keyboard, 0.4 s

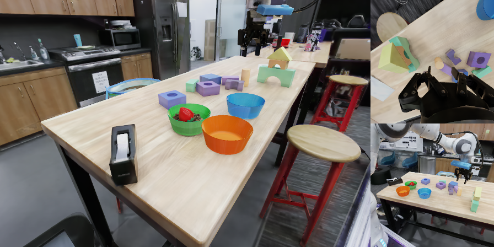R 281 126 824, 1 100 -3, -92 -1 -39, 68. Camera 266, -1 49 87, 100 1 0

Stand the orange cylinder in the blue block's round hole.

> a3 f13 x1
